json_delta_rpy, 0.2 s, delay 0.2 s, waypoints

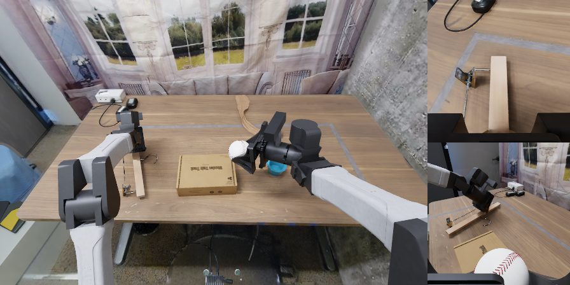R 441 -53 186, 49 85 -21, 86 -50 -1, 70. L 590 373 27, 62 37 -69, 35 -92 -18, 25. Camera 38 18 670, 68 2 -73, 1 -100 -2

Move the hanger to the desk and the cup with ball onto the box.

{"right": {"position": {"x": 0.9, "y": -0.9, "z": -2.1}, "rotation": {"roll": -0.2, "pitch": 0.8, "yaw": -0.3}, "grip": 0.81}, "left": {"position": {"x": 0.1, "y": 0.0, "z": 0.0}, "rotation": {"roll": 0.0, "pitch": 0.5, "yaw": -0.5}, "grip": 0.63}}
